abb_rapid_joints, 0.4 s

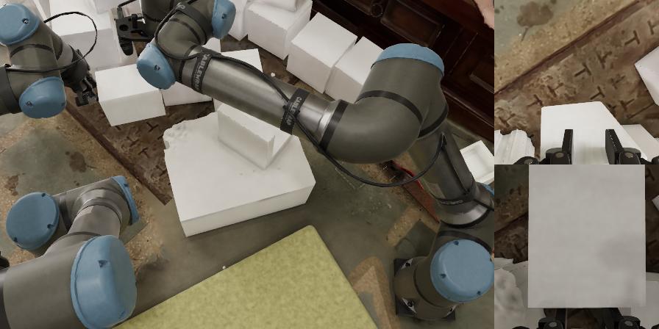R joints -22 -132 -49 -84 96 -43, 391 255 238, -6 15 -99, 93 37 0, 36. L joints -63 -52 -133 -75 78 -85, 329 406 239, 25 -8 -96, 91 36 21, 32. Camera -253 -13 1106, 44 3 -90, 11 -99 2
T_ROB_R: MoveAbsJ [-21.7,-131.6,-48.9,-84.0,96.3,-43.3], vmax, fine, tool0;
T_ROB_R: g_MoveTo 36.1;
T_ROB_L: MoveAbsJ [-63.2,-51.9,-133.3,-74.6,78.0,-85.2], vmax, fine, tool0;
T_ROB_L: g_MoveTo 32.0;

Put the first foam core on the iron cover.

T_ROB_R: MoveAbsJ [-21.4,-134.1,-48.0,-82.5,96.6,-46.2], vmax, fine, tool0;
T_ROB_R: g_MoveTo 36.4;
T_ROB_L: MoveAbsJ [-61.3,-50.6,-137.4,-71.2,77.9,-86.0], vmax, fine, tool0;
T_ROB_L: g_MoveTo 31.8;
